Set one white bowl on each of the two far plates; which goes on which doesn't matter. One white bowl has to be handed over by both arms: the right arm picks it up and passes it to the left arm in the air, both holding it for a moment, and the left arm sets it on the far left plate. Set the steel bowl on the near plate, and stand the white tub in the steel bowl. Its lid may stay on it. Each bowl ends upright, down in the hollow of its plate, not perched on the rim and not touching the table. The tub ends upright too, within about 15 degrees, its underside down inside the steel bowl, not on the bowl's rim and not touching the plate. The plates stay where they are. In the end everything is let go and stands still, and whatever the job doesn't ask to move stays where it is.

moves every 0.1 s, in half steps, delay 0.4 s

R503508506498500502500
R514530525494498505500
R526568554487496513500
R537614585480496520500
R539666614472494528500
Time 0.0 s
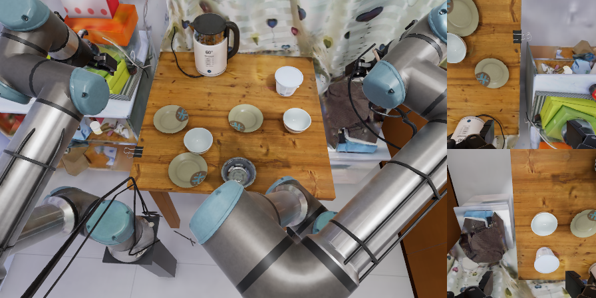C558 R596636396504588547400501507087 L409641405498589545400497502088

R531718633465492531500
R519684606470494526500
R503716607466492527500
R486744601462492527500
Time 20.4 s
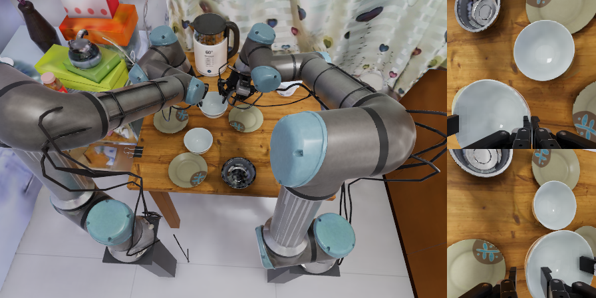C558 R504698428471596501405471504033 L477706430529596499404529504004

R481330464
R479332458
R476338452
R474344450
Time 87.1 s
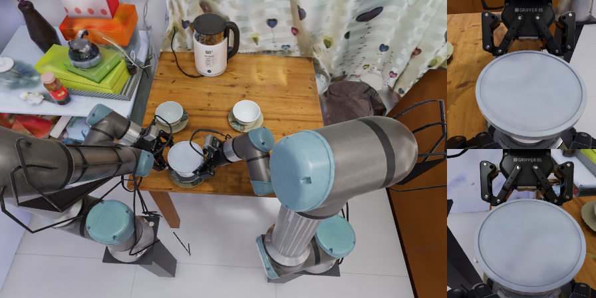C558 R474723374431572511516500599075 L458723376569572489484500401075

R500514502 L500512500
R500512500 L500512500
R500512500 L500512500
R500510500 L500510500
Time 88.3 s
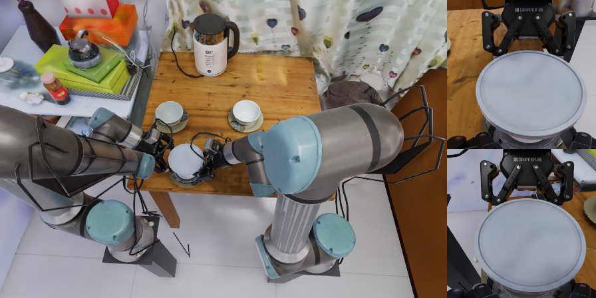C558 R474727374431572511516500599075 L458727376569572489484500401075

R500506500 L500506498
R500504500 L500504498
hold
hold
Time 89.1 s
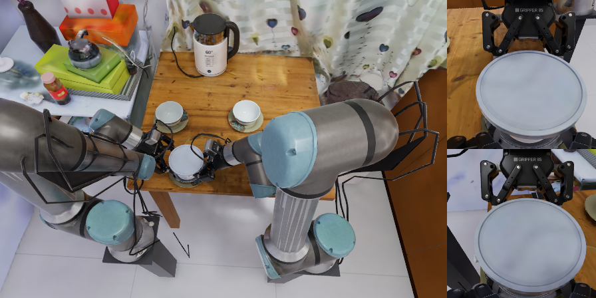C558 R474729374431572511516500599075 L458728376569572489484500401075

hold
R500500502500502500513 L500500500500500500513
R500498502500502500513 L500500500500500500513
R508494501500502500513 L492494501500500500513
R516488499500500500513 L484490503500500500513
R541464493500500500505 L459464509
R563440489 L437438513
R582410485 L418408515
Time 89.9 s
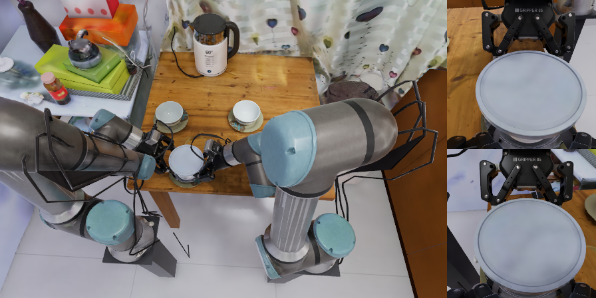C558 R474729374431572511516500599079 L458729376569572489484500401079

R594386484 L406384516
R578404484 L423400512
R557428487 L441422507
R535456489 L464450503
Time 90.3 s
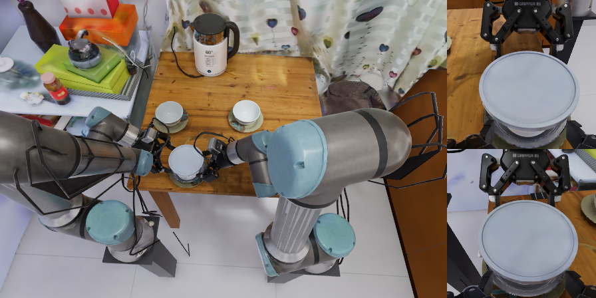C558 R478725374431572511516500599088 L454725377568572488483500401087

R519476492 L480472502
R508488495 L488486501
R504494498 L494494502
L496496502
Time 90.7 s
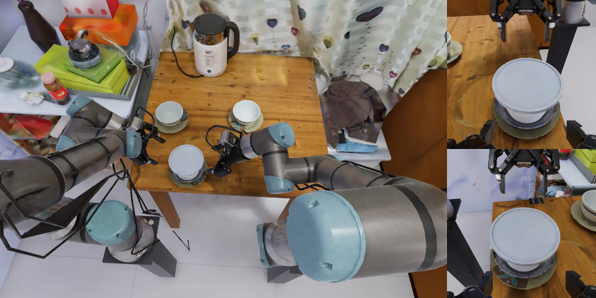C558 R488713372431572511516500599088 L445713379569572488483500401087

hold
hold
hold
hold
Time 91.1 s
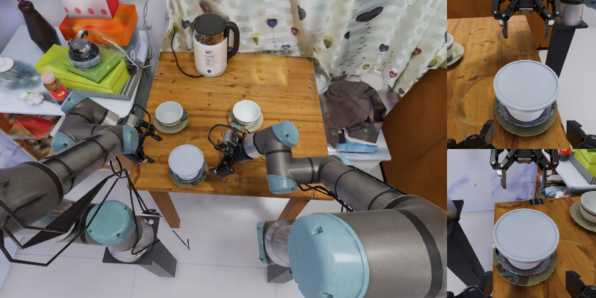C558 R489712372431572511516500599088 L444711379569572488483500401087

hold
hold
hold
hold
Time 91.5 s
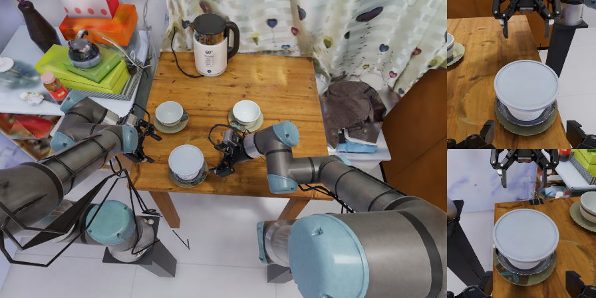C558 R489711372431572511516500599088 L443711379569572488484500401087

hold
hold
hold
hold
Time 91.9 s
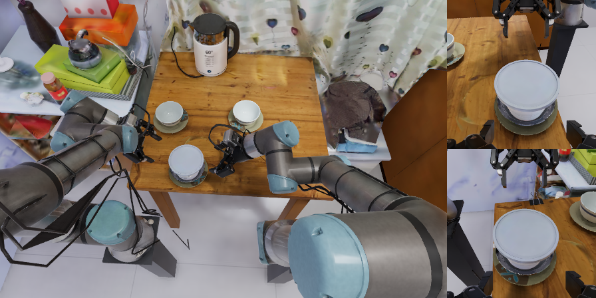C558 R489711372431572511516500599088 L443711379569572489484500401087

hold
hold
hold
hold
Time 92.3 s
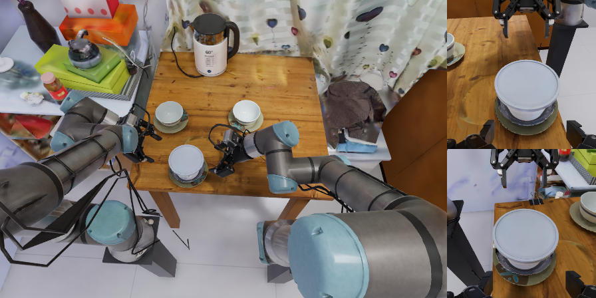C558 R489711372431572511516500599088 L443711379569572489484500401087

done
